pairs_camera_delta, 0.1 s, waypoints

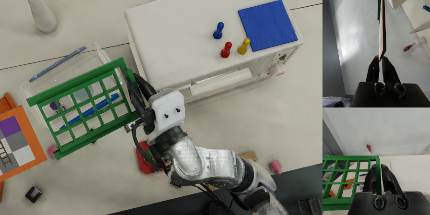R -47 -41 603, -51 -82 24, 84 -44 31, 9. L -337 113 517, 43 -90 4, -43 -17 89, 4. Camera 819, 0 -26 -97

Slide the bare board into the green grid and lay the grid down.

R: position x=+0 y=+0 z=+0 rotation rx=-0.1 ry=-0.3 rz=-0.1 grip=-9 | L: position x=-1 y=+1 z=+5 rotation rx=+1.4 ry=-0.3 rz=+0.0 grip=-4
